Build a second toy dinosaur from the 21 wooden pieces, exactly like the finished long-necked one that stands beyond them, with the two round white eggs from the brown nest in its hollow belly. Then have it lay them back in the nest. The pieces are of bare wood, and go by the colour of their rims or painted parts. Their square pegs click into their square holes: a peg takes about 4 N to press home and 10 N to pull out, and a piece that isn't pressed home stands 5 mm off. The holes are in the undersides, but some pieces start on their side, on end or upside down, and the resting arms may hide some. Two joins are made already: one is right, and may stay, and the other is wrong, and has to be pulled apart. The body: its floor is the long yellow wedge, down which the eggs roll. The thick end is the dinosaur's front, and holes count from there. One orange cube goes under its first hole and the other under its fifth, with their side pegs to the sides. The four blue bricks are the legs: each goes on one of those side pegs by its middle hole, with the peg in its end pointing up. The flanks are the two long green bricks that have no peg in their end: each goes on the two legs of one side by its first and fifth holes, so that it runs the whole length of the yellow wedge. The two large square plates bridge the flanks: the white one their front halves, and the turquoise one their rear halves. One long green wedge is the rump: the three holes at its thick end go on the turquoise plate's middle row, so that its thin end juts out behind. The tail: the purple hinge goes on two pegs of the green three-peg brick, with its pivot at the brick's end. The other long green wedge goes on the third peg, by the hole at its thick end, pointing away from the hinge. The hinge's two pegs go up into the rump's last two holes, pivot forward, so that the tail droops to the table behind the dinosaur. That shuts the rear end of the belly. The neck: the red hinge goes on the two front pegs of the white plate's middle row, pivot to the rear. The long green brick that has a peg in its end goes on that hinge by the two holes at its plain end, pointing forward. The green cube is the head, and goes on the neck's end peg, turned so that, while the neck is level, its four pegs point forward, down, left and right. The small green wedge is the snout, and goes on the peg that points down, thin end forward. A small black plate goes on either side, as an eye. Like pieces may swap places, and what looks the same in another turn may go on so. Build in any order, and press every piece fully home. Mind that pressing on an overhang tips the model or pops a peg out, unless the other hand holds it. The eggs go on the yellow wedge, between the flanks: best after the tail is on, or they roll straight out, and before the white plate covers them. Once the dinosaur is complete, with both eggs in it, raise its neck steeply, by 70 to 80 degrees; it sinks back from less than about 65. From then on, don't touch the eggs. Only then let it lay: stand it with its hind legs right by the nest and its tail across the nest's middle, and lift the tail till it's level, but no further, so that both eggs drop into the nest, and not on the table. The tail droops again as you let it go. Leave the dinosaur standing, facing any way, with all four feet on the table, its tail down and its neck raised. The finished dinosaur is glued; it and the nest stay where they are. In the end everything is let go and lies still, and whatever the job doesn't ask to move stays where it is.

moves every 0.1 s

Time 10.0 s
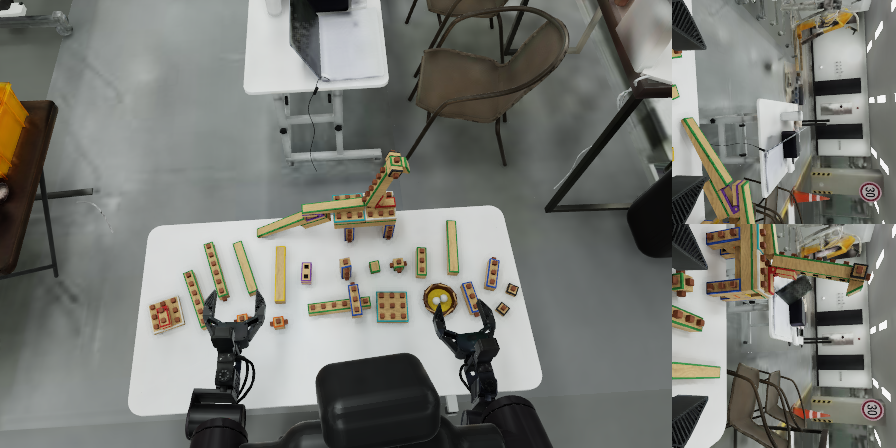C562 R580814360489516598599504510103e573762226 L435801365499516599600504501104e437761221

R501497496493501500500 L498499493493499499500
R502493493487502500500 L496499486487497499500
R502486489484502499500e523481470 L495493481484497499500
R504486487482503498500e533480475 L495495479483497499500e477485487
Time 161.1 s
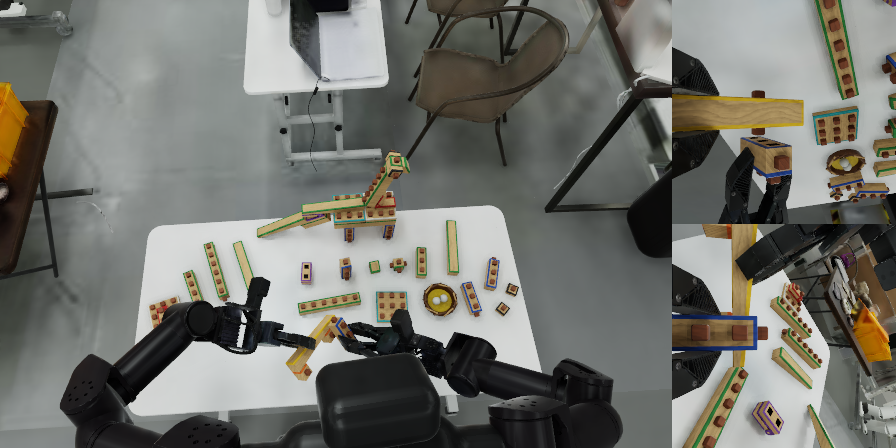C562 R503822336417543534550532581031e618746278 L482819328568573497572432482031e394731277

L506506500
L506506500
L505505500
L503503500
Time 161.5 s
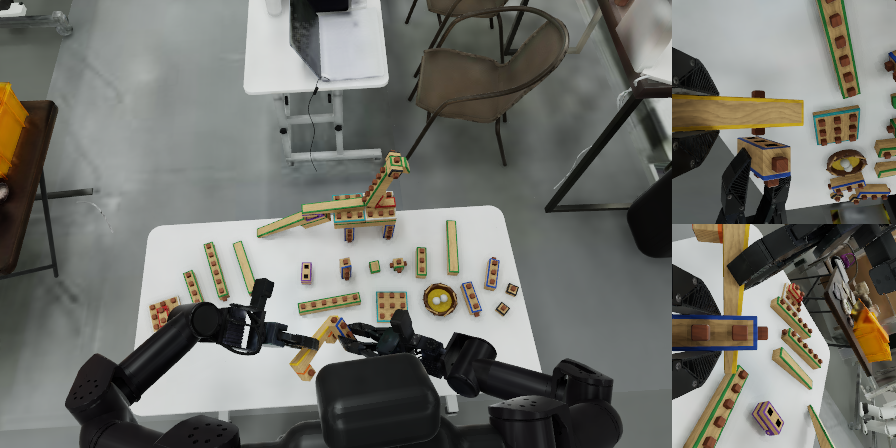C562 R503822336417543534550532581031e618746278 L484821327568573497571432482031e395733277

hold
hold
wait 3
R499501499501500500490
R499503498502499500490
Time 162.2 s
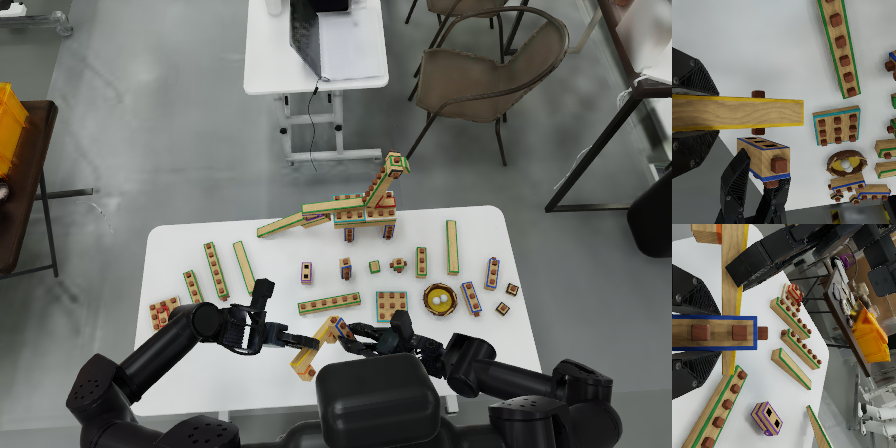C562 R503822336416543534549531581031e618746278 L485821327568573497572432482031e396733277

R499505498
R499504500
R498501501
hold
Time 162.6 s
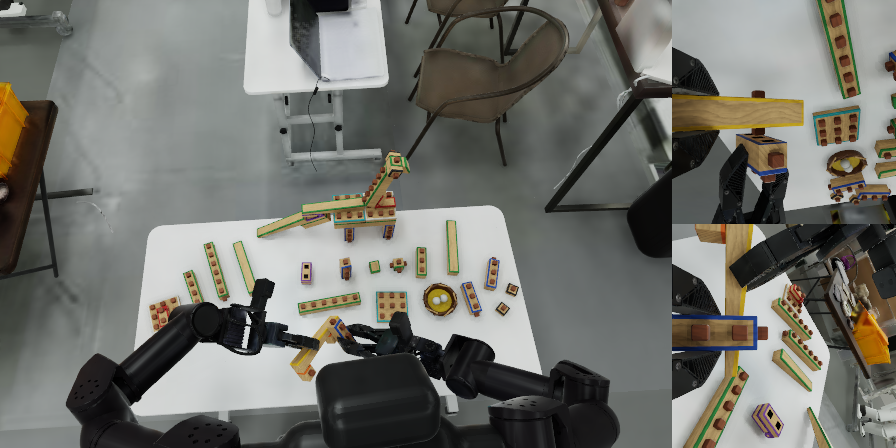C562 R502823335416543534549531582031e617747278 L485821327568573497572432482031e396733277

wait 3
R500501501
R500502501
R499502501
R498501501
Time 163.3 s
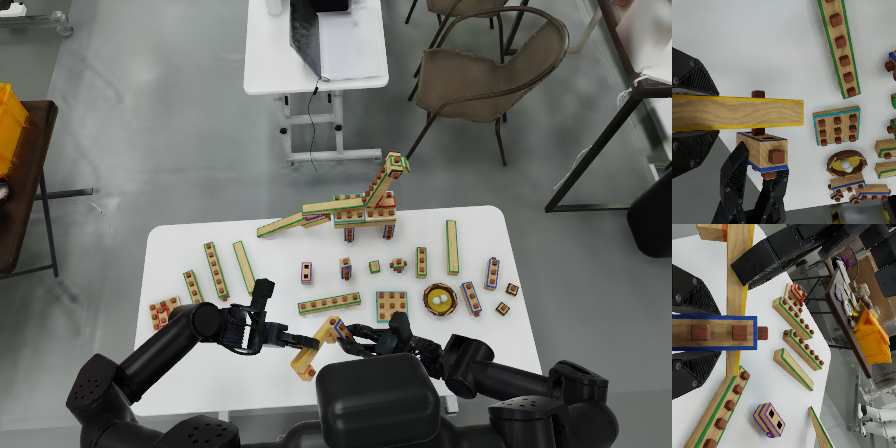C562 R502824336416543534549531582031e617747278 L485821327568573497572432482031e396733277

R498500501
R498501501
R498501501
R498501501
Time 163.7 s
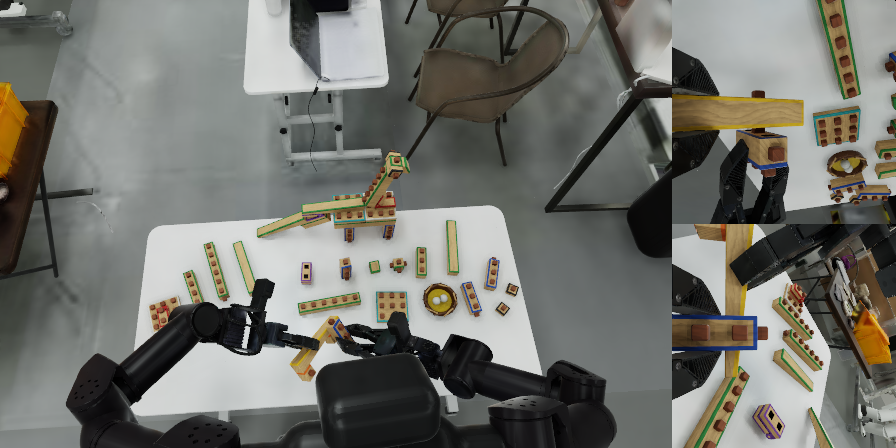C562 R501824336416543534549531582031e616748278 L484821327568573497572433482031e396733277

hold
hold
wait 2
R498502501
R496504501
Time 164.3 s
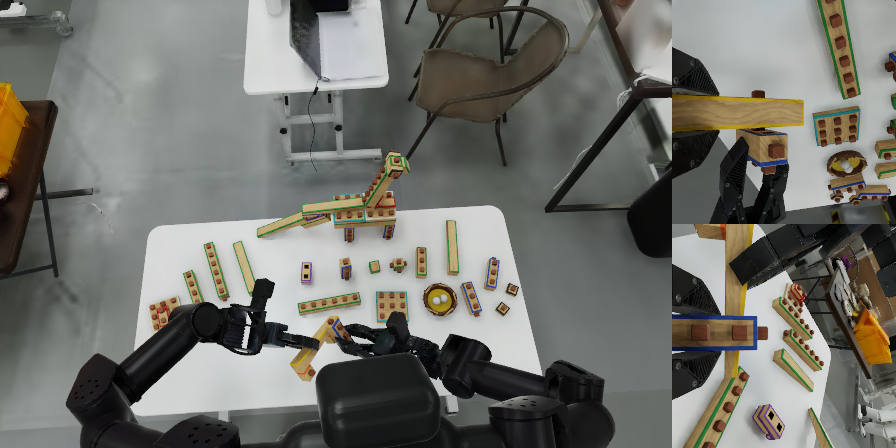C562 R501825336416543534549531582031e615748278 L484821328568573497572433482031e396733277

R495504501
R496504500
R496504500 L501499499
R495505500 L501499499
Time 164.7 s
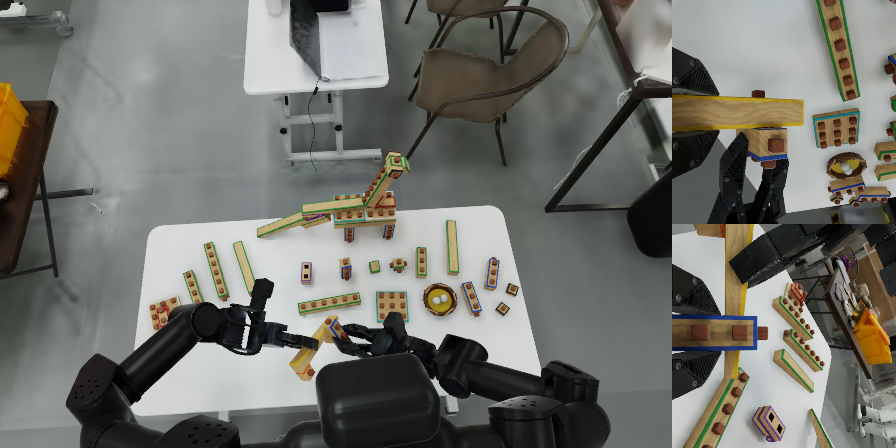C562 R499826336416543534549531582031e614749278 L484822328568574497572433482031e396733277

R494505500500500501490 L502499499
R495505499 L503498499
R495506499 L505497498
R494507498499500501490 L506496497
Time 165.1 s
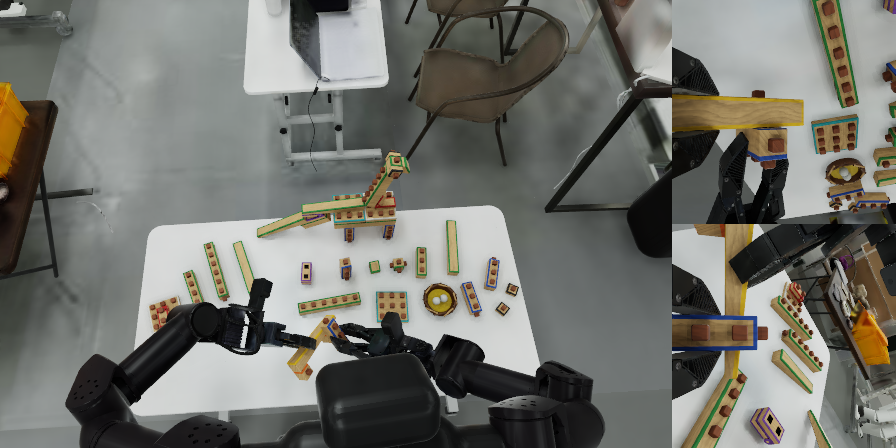C562 R497828337416541534548531582031e612751279 L482823328566575498573435482031e395733277

R495506498 L507495497
R500500500500500500490 L509494496499501497490
R500500500 L510493496499501497490
R500500500 L510493497499501497490
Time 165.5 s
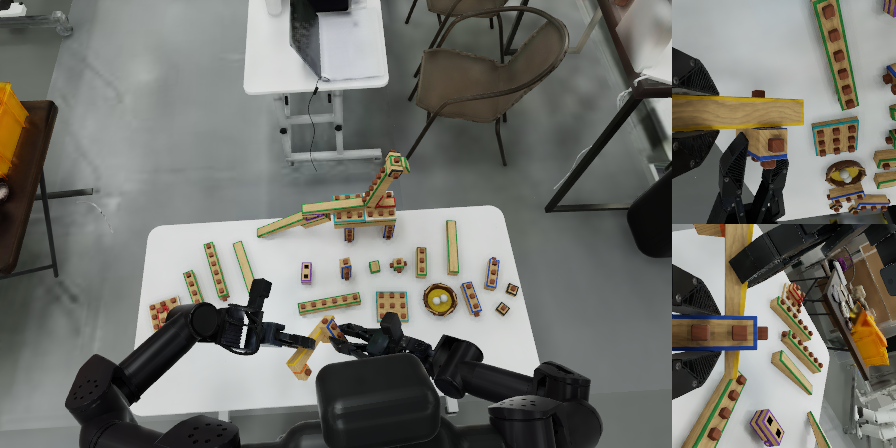C562 R497828337415541534548531582031e611752279 L482823328566575498574435483031e395733277

R501500500 L510493497499501497490
R502499499 L510493497499501497490
R502499499 L510494497499501497490
L509494497499501497490
R504497499 L508494497
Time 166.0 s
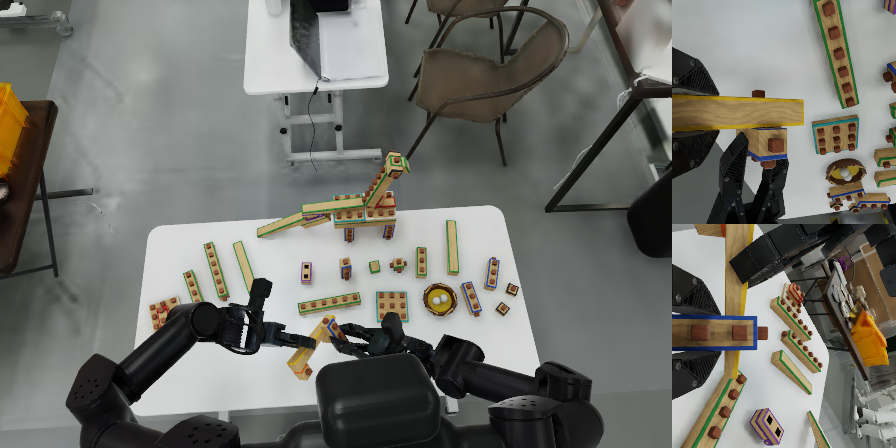C562 R498827337415541534548531582031e612751279 L482823328567575497573434483031e396733278

R508493498499501498490 L508495497
R510492497 L507496497
R510491498500501498490 L504497499
R506494500
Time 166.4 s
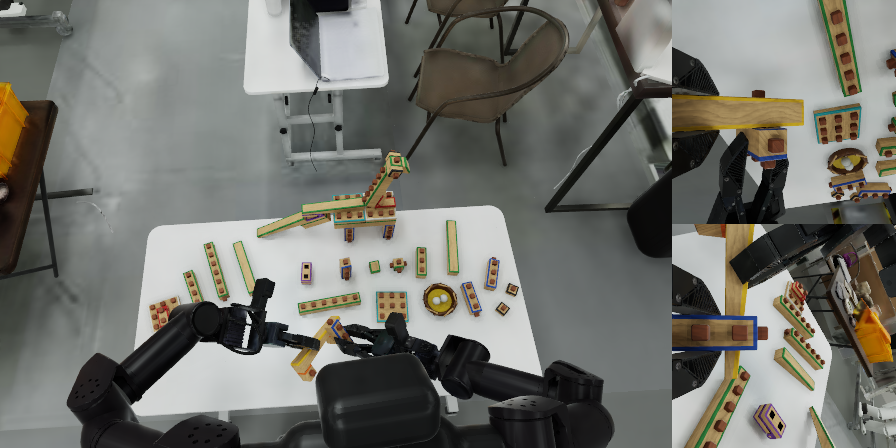C562 R501825336417543535550530581031e615748278 L485821327569572496571432483031e396733278

R502497501 L498502501
R500499502 L496503501
R500499502 L496502501
R501498502 L496502501
R501498502 L497502501
R501499502 L497502501
R501499502 L497503501
R501499502 L497503501
R501499502 L496502501
R501499502 L496502502
R500499502 L497503501
R500499501 L497503501
R501499501 L496503501
L496503501
L496503501
L496503501
L497503501
L497503501
L497502501
L496502501
L496502501
L496502501
L496502501
L496502500
R500500500 L497503500
R500501499 L497502500
R500501499500500500517 L497502501
R500501499500500500517 L497503501
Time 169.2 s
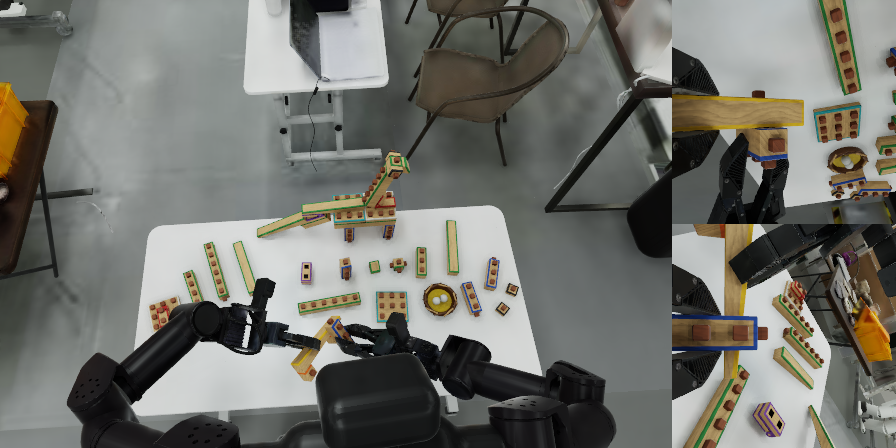C562 R501824336417543535550530581036e616748278 L485821327568573496571432482031e396733278

R500501499500499499515 L497502501
R500503497499499499507 L503498499
R499502498 L503498499
R499502498 L504498499
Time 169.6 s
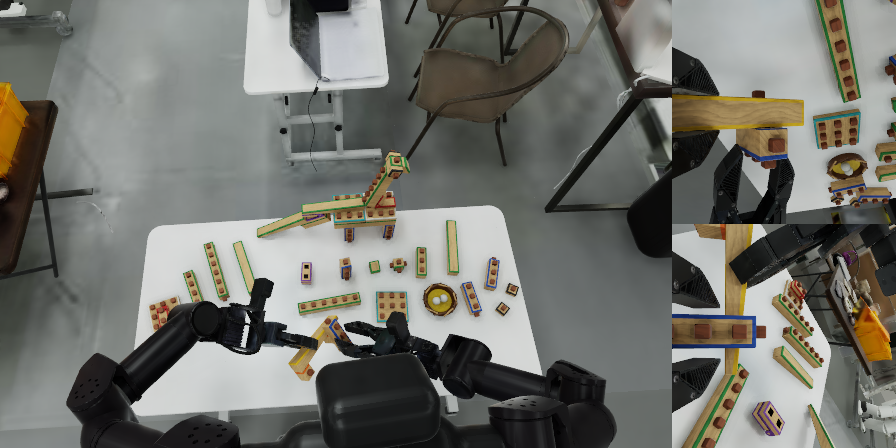C562 R501824336417544535550530581047e617747278 L484822328568574496572433482031e396733278

R499502498 L504498499
R499502498 L504498499
R511496492 L494508502501501500490
R524489487 L485518505502501500490
R527490486 L482520505
R529498494497502497496 L497512503505502502490
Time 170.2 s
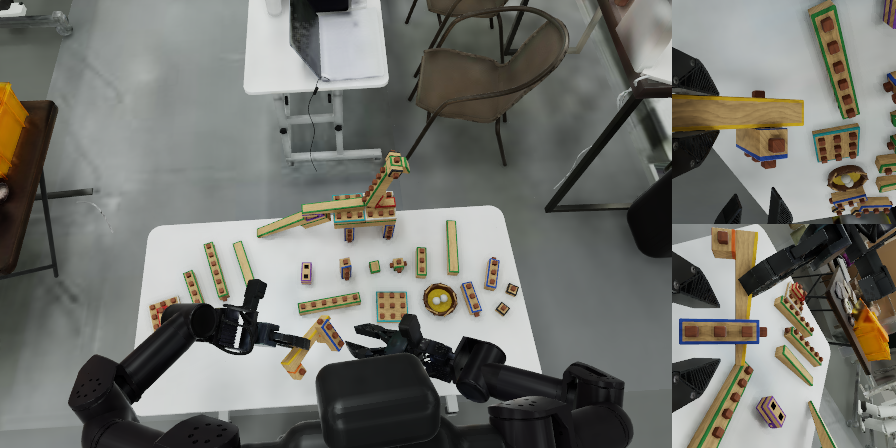C562 R508821334417544535550530581047e622743276 L478827329567574497572434480031e396733278

R533503501496505495500 L510507501510505503490
R538505506496506493500 L517503498511506503490
R536507507495505493500 L516502497510505504490
R535508510495506492500 L517501497510505503490
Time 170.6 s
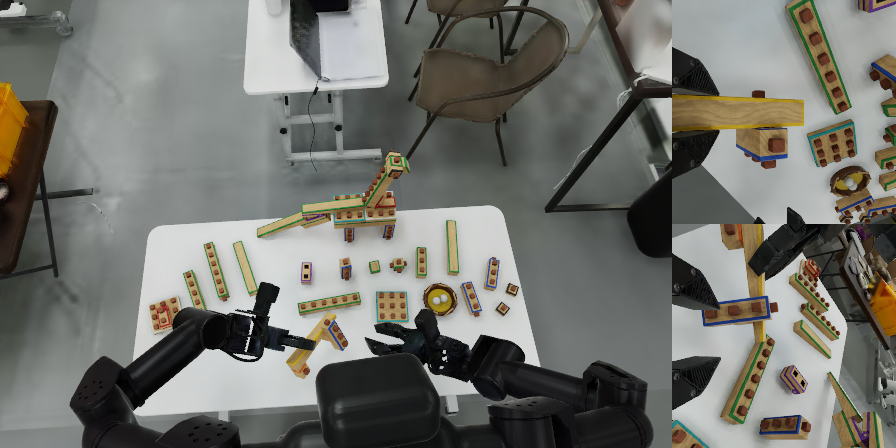C562 R524823336425554538560531574044e628735274 L482830331561579506575445465031e396735276

R535508513495506492500 L518500498511506503490
R534508512495506493500 L518501497511506504490
R535509514495506492500 L520500497511506503490
R534509513495506492500 L520500497510506503490
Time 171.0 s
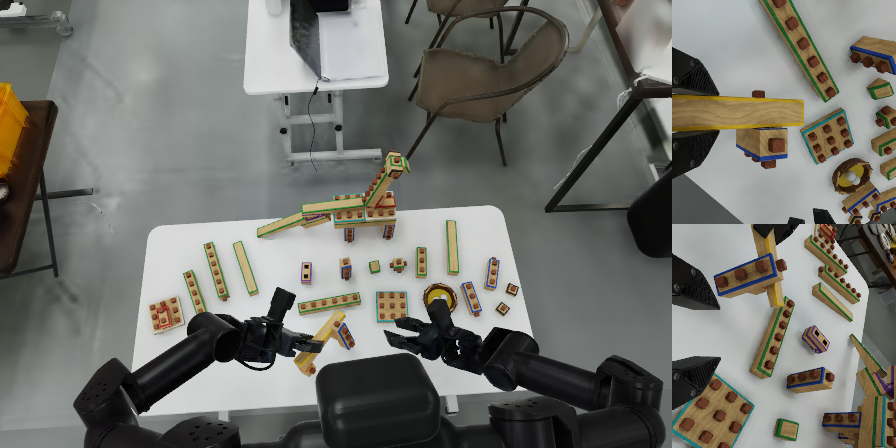C562 R536827340434564539568530567044e631730275 L487831331556582513576456452031e397736275

R521504510497504496500e503496497 L514499496505503501490
R521505509497504496500e502497497 L515499497506503501490
R528510507495506494500 L515501499510505503490
R535511511494507492500 L520500496511506503490
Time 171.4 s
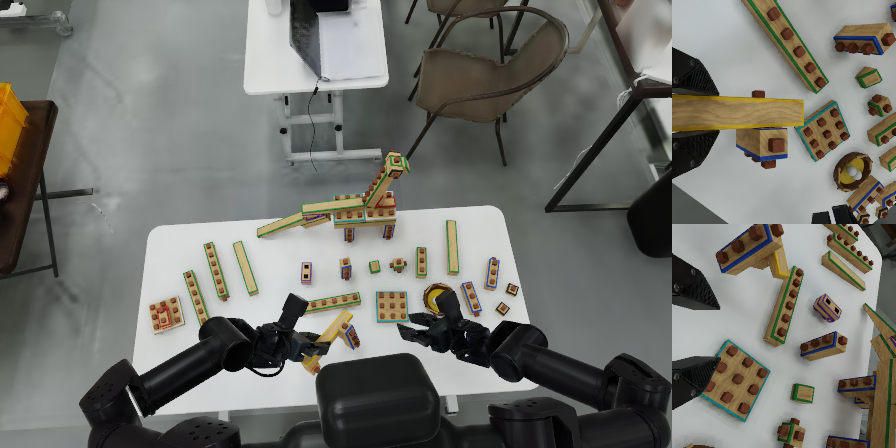C562 R547830345443572540576528559044e633728275 L492832332552583521575468442031e398738275

R536509514495506492500 L520500496510505503490
R536508516496506492500 L520500497510506503490
R536509514495507492500 L521499497511506503490
R521505509497504495500 L515498497506503501490
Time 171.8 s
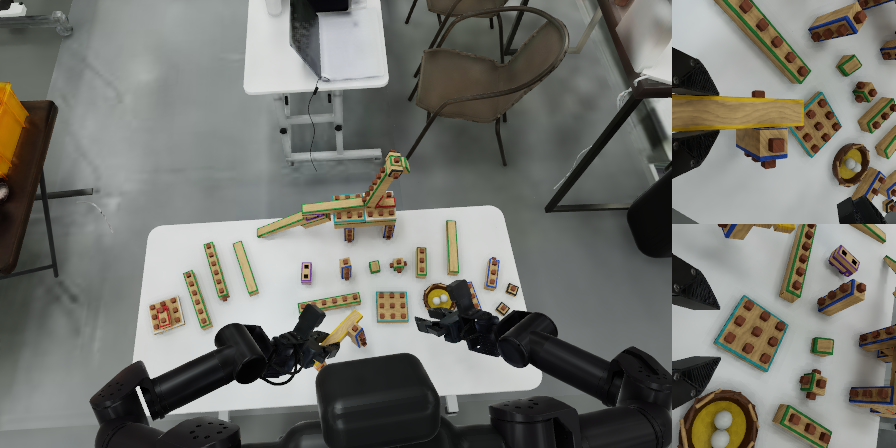C562 R560833350455580539583523550044e633726276 L497832332549582530572482433031e401741275

R521505510497503495500 L515499496505503501490
R529509510495505493500 L514500500509505503490
R535509515495507492500 L520500496511506503490e510513497
R519504510498504496500 L514500496506503501490e507510496
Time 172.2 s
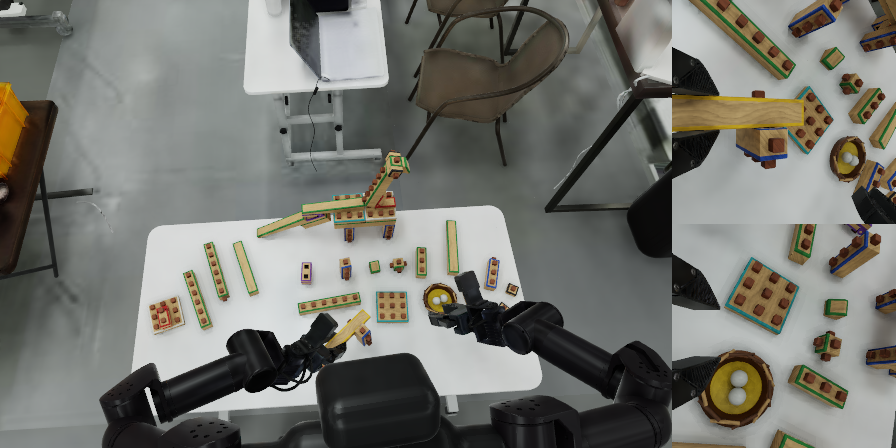C562 R571837354464586537588518543044e633726279 L502833332546580537568494427031e404744275

R519504510498504496500 L515500494505503501490
R527508510495505494500 L515499501509505503490
R534509515495506492500 L520499497510506503490
R533507517496507492500e493508508 L520500497511506504490
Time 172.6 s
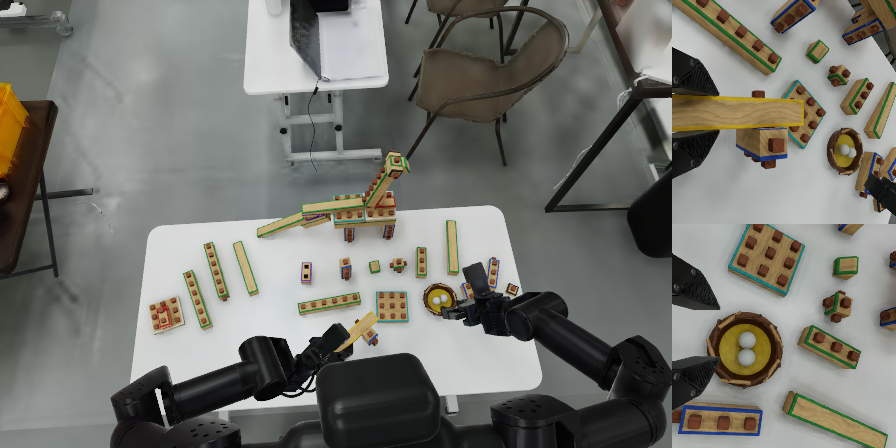C562 R583840359475591534593512535044e631726281 L506834333544578545564508424031e407747275

R533508515495507493500e492510509 L520500498511506504490
R532510513495507493500 L520500497510506503490
R519507508497504496500 L512499498506503501490
R518504510497504496500 L512499498506503502490
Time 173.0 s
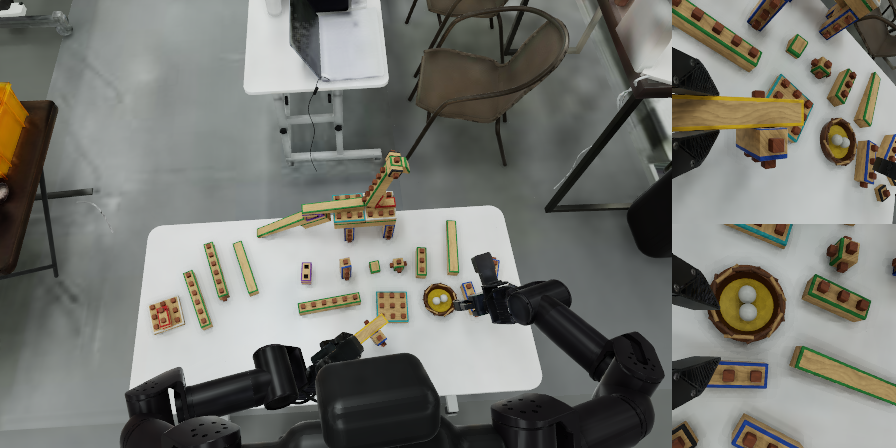C562 R594843363486594530596506527044e628729285 L511834333543574552558521422031e411750276

R527507510495505494500 L515500501510504503490
R533508515495506493500 L520500498511506503490
R518505510497504496500 L522501498513507505490
R504502504 L524501499515508506490
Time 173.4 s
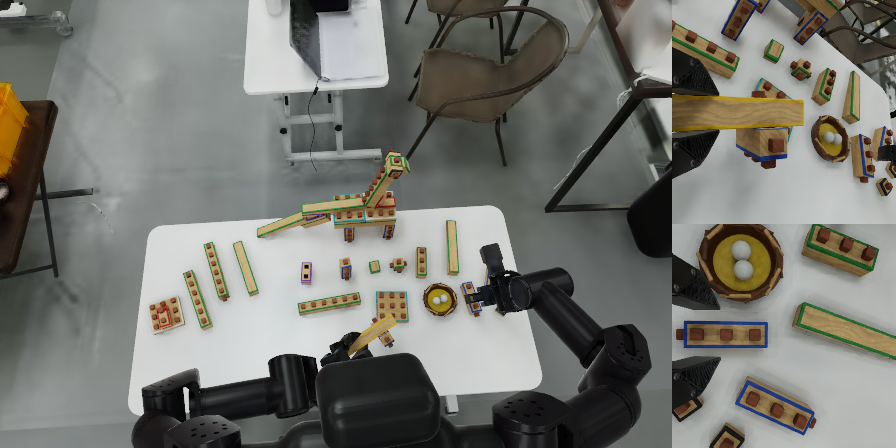C562 R603845368494597525598501521044e625731290 L517835334542567561550540423031e417754277

R499501499 L527501497515508506490
R500501498 L526501498516508506490
R499502498 L527501498516508506490
R499502498 L526502498516508506490
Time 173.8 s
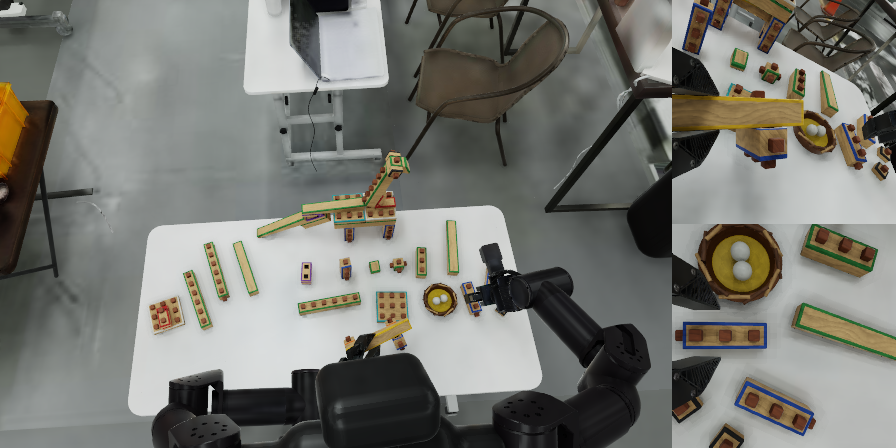C562 R603845368494597525598501520044e625731290 L526836334542556571537561430031e426758279

R500501498 L518501498510506503490
R500501498 L516500498508505503490e514506498
R500501498 L515499501510505504490e516507498
R500501498 L518501497509505503490
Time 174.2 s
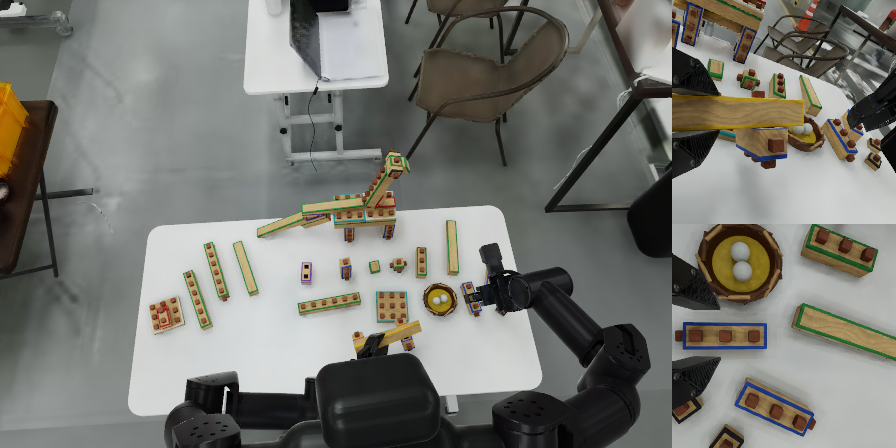C562 R603845368494597525598501520044e625731290 L531836335544549575528572436031e431760280

R500501498 L511501497506503502490
R500501498 L509500498505502502490
R500501498 L510499499505503502490
L511500497505503501490
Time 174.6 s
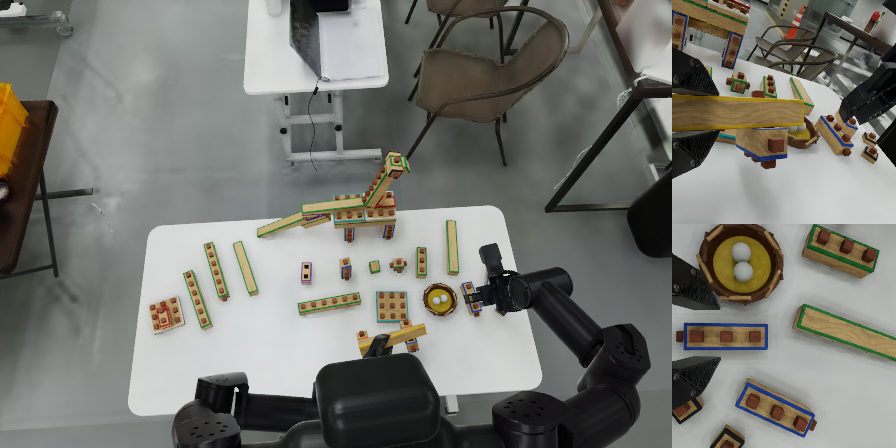C562 R602845367494597525598501521044e625731290 L535837334545544577522578442031e436761280

L510499499506503501490
L511499499506503502490
L510499498505503502490
L507498499503502500490
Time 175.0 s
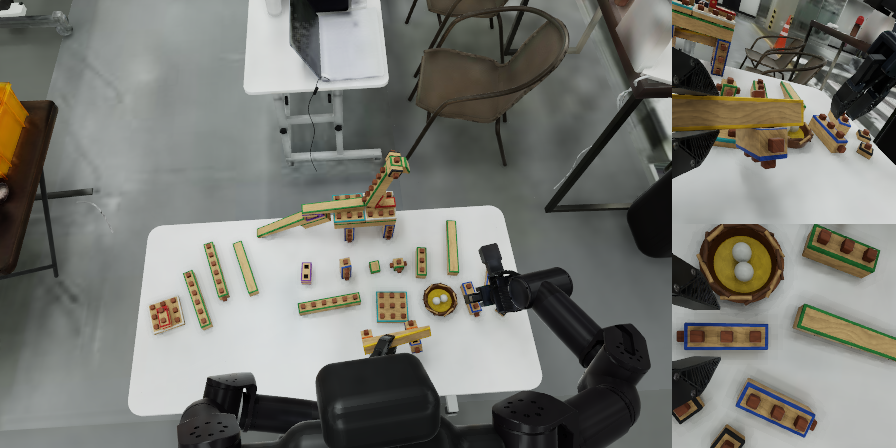C562 R603845367494597525598501521044e625731290 L538837334547540579518583447031e439762280

L503498500
L503498501
L503498501
L503497500
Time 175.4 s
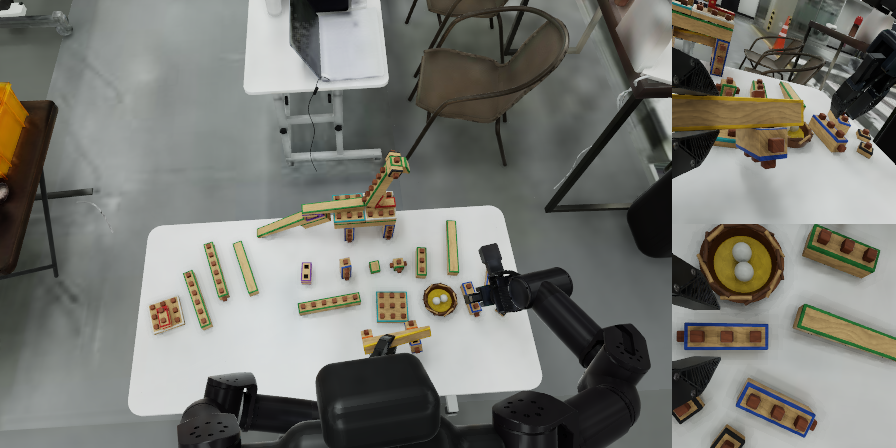C562 R603845367494597525598501521044e625731290 L538837334547540579518583447031e440762280

L503497500
L503497500
L503497500
L503497500
L503497500
L503497500
L503497500
L502498500
L501498500
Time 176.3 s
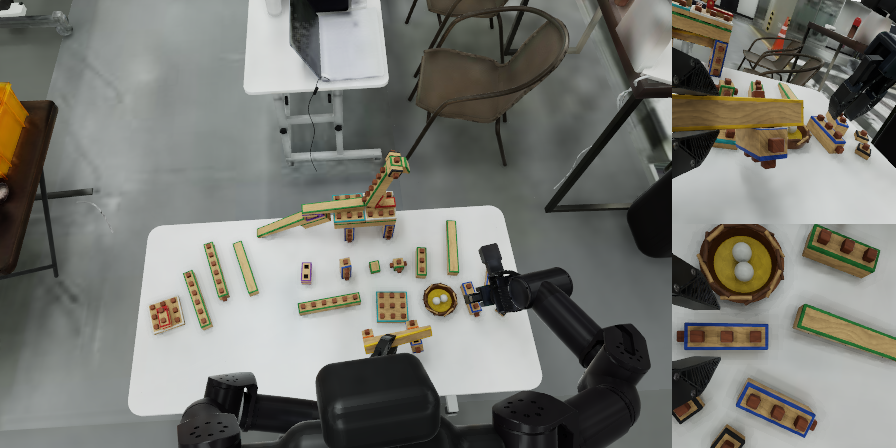C562 R603845367494597525598501521044e625731290 L538837334547539579518583448031e440762281

hold
hold
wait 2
R500512503
R500521506
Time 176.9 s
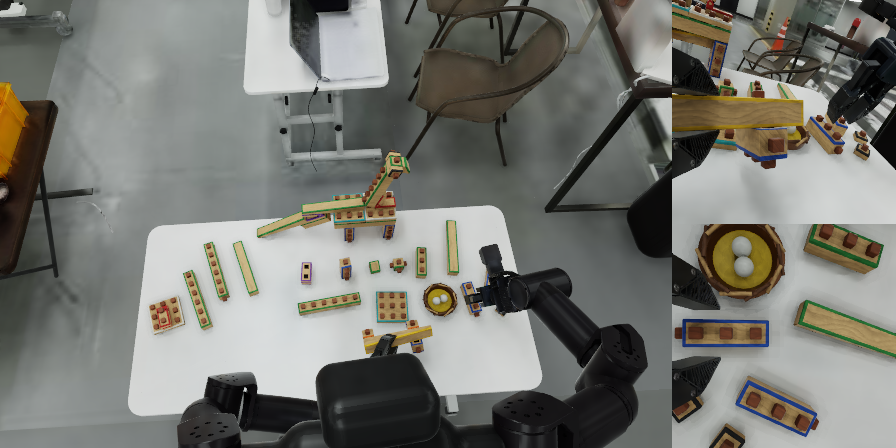C562 R603847367495597525598500521044e624732290 L539836334547539579518583448031e439762281

R497522506
R497516508501500500500
R498512507
R497509506
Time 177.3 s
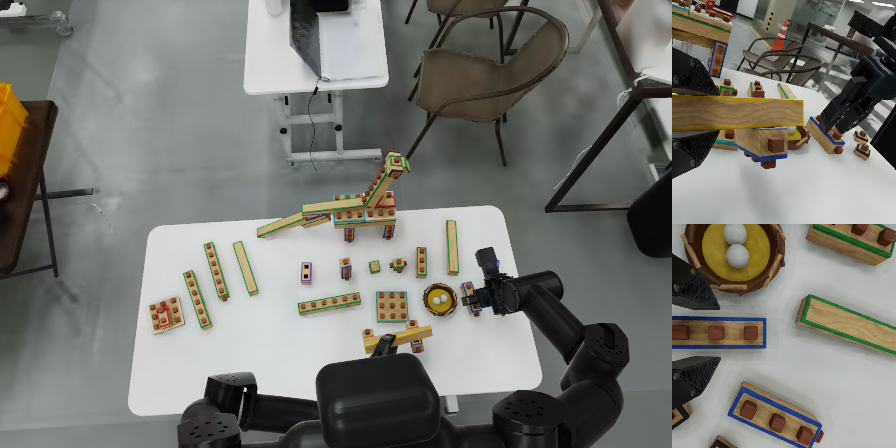C562 R603855369495597525598500521044e619736293 L539836334547539579518583448031e439762281

R497508505
R497507505
R497506505
R498506506
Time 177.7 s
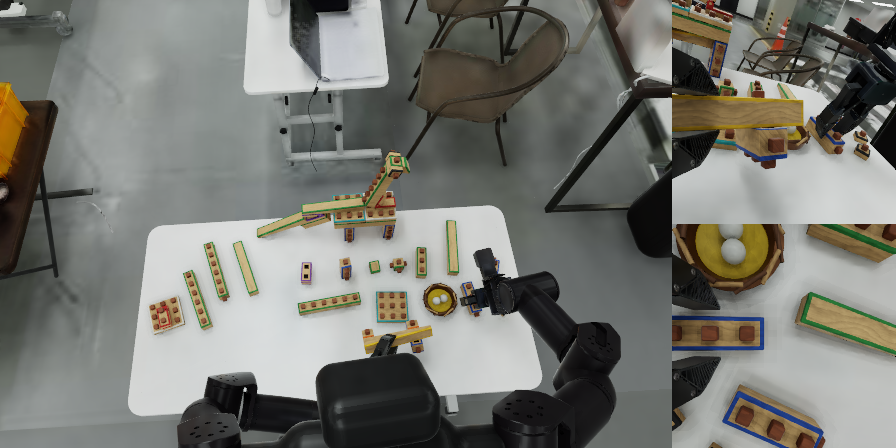C562 R603858370495597525598500520044e617738294 L539836334547539579518583448031e439762281

R498506506
R498504504
R497501504501500500460
R498499503501500500460
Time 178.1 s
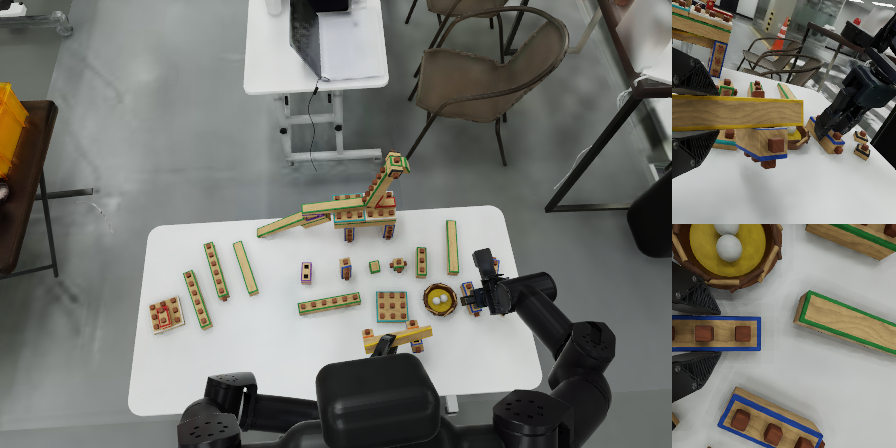C562 R603860370495597525598500520033e615739295 L539836334547539579518583448031e439762281

R498499503501500500466
R498499502501500501470
R499499502501500501470
R499499502500500501470
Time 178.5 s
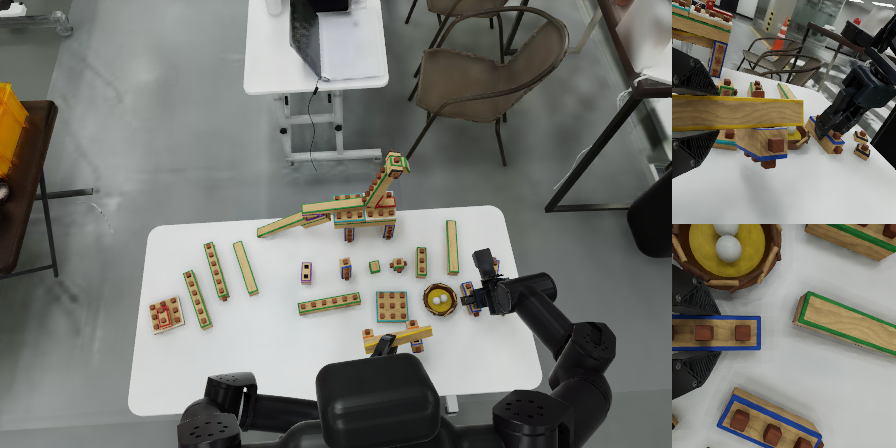C562 R602860370495597526598500521031e615739295 L539836334547539579518583448031e439762281

R499499502
R499499502
R499499503
R499499503
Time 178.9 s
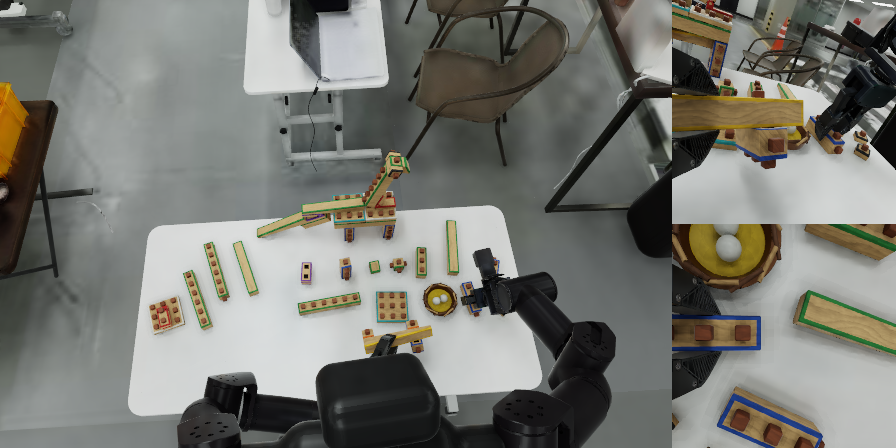C562 R603860370495597525598500520031e615739295 L539836334547539579518583448031e439762281

R499499502
R498500502
R499500502
R499499502
R496485500 L497495494503504503490
R493470498499502500490 L494490489505509505490
R495473500 L494493490504508504490
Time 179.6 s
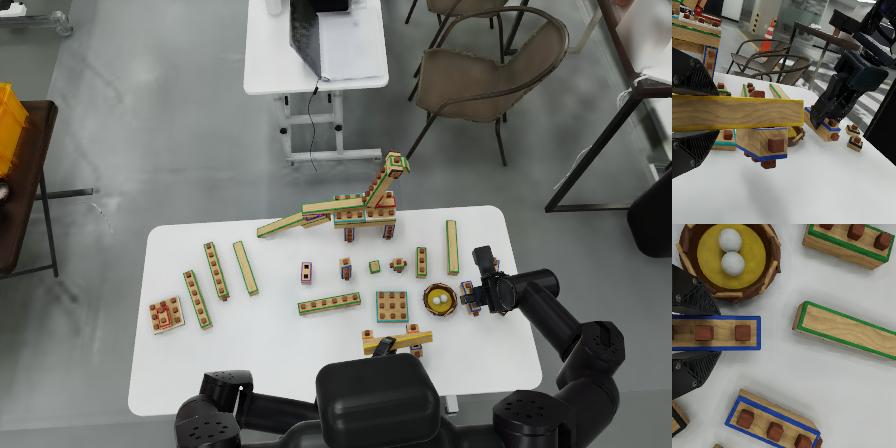C562 R601853370495597524598500519031e618736294 L537834331551538577511586450031e436760282

R489477497498503501490 L492492493504507504490
R481477489495505501490 L493490490505509505490
R478475490495505501490 L493490489506510505490
R478476490495506501490 L493491490506510505490
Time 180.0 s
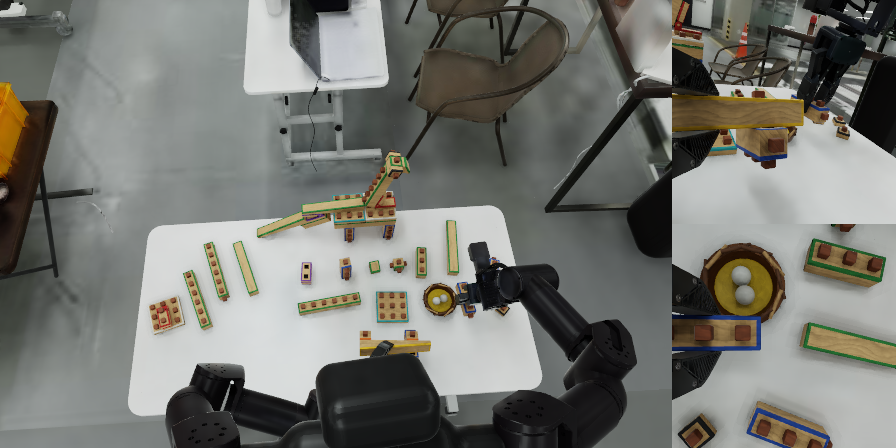C562 R594845365496598517599502512031e620734293 L535830327558536573500590456031e431757286

R477477488494507502490 L493491490506510505490
R477479489494506502490 L494491492505509505490
R477480489494506501490 L504498504504506504490
R473479488494507501490 L515504514503505502490
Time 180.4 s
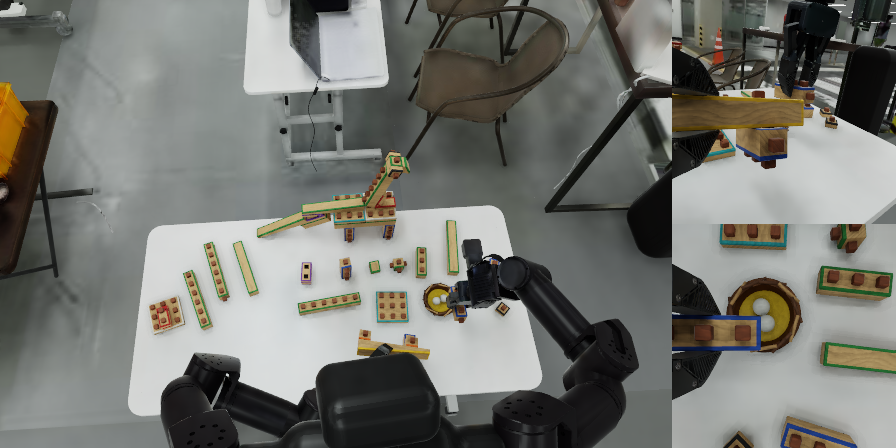C562 R586837359497600509600503503031e620734293 L534828325563535569490592462031e429754290

R474480488495506502490 L520506518502504501490
R476480488495506502490 L521508521
R476480487494506501490e496508497 L524511524
R476480488494506501490e495508497 L526510526e525508499
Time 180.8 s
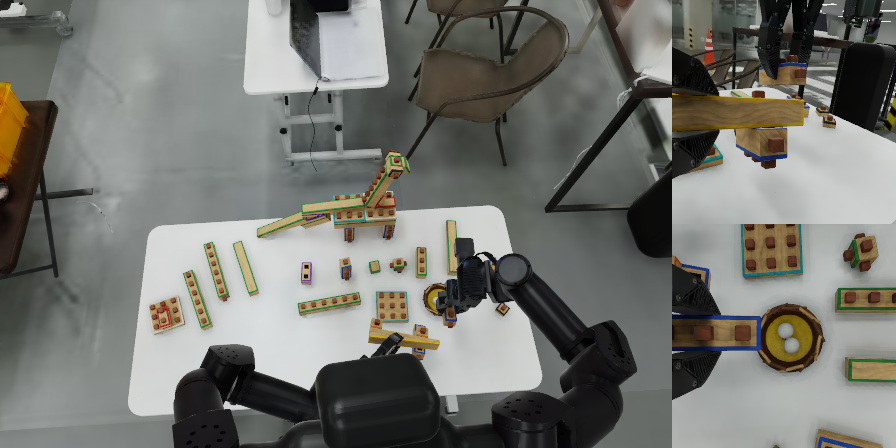C562 R577829353496600500600504493031e620736292 L542832333566535567487592464031e436754294

R474484487494506503490 L516506515e514507496
R479488489495506502490 L505503504
R483490491496505501490 L501502498
R485492492497503501490
